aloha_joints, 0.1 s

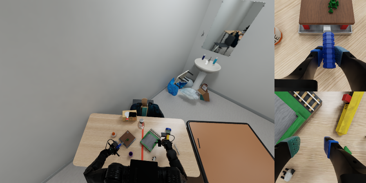R joints 13 31 -19 88 32 -11 -55, 307 -209 84, 33 2 -94, 4 -100 -1, 43. L joints 0 -56 34 69 -33 -25 -11, 262 224 50, 53 -47 -70, -66 -75 1, 20. Camera -75 47 1195, 70 1 -72, 4 -100 2
[0.005, -0.979, 0.600, 1.212, -0.581, -0.437, -0.197, 0.21, 0.230, 0.536, -0.327, 1.538, 0.567, -0.189, -0.961, 0.45]

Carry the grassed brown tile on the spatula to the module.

[0.072, -1.071, 0.559, 1.342, -0.656, -0.402, -0.161, 0.00, 0.110, 0.545, -0.380, 1.679, 0.510, -0.161, -0.851, 0.46]
